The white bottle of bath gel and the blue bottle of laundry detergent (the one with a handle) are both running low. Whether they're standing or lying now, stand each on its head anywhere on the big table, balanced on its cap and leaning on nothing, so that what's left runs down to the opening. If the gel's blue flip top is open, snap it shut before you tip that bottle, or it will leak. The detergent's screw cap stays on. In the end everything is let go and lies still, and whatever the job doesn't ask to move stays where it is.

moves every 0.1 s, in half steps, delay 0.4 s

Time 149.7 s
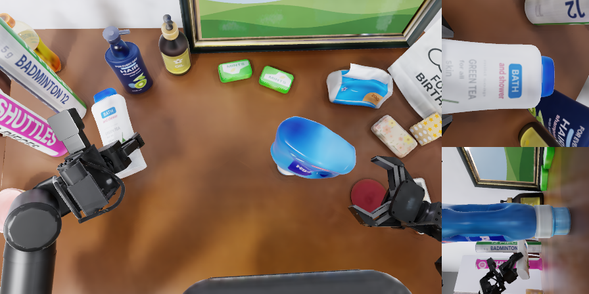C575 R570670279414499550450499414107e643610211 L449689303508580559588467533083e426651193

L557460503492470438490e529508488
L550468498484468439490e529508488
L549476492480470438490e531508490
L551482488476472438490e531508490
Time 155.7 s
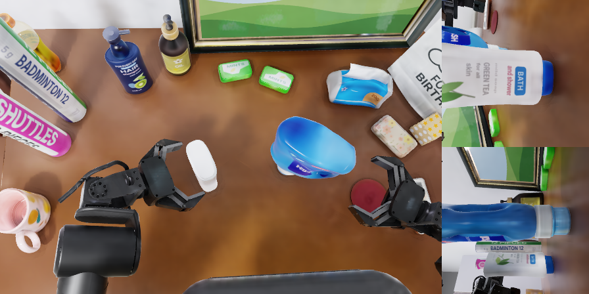C575 R570670279414499550450499414107e643610211 L491672284579549536458502591107e440653182

hold
hold
hold
hold
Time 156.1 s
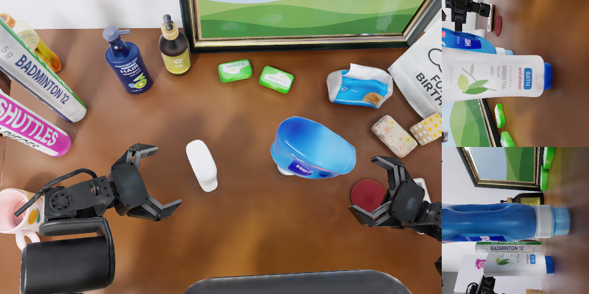C575 R570670279414499550450499414107e643610211 L483665280578550537457500590107e439650178

hold
hold
hold
hold
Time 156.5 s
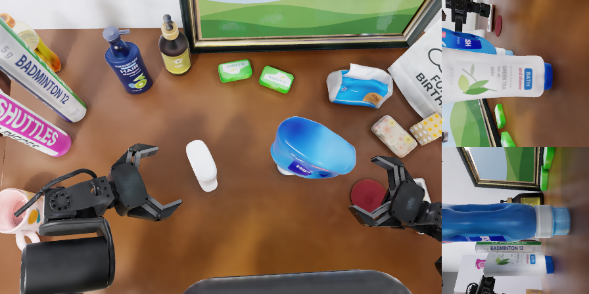C575 R570670279414499550450499414107e643610211 L484664280578550537457500590107e438650178

hold
hold
hold
hold
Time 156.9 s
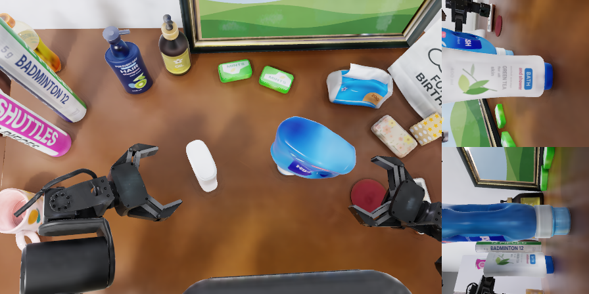C575 R570670279414499550450499414107e643610211 L484664280578550537457500590107e438650178

done
